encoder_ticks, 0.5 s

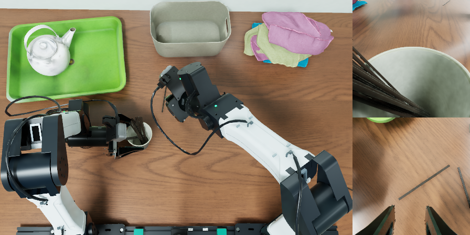R joints 34 101 69 -18 -7 -11, 373 24 127, 46 45 -77, 73 -69 3, 25. L joints 6 114 48 -37 76 103, 274 118 63, 6 -97 -23, -100 -6 0, 66. Camera 44 39 904, 33 -3 -94, -1 -100 3
2440,3201,2832,1840,1968,1923,25,2112,3351,2595,1631,2918,3222,66

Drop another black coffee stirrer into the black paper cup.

2339,3469,3312,1443,1887,1694,26,2112,3351,2595,1631,2918,3222,65
